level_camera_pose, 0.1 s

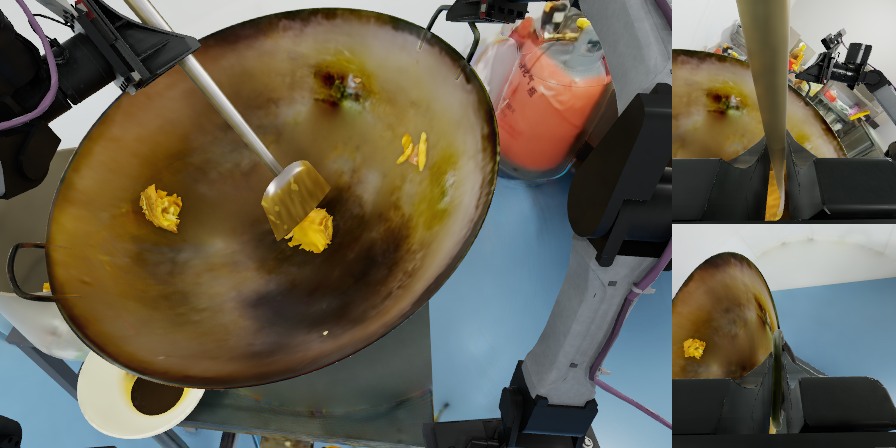R 183 320 663, -56 41 72, 83 34 45, 8. L -170 304 524, 70 -20 69, 46 -61 -65, 12. Camera 1418, 3 77 64, 100 -4 0
R546580416444541572583534545008 L458576381570480569546439435012

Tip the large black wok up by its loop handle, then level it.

R544582415441542570581536546000 L460582381571482568543435438000
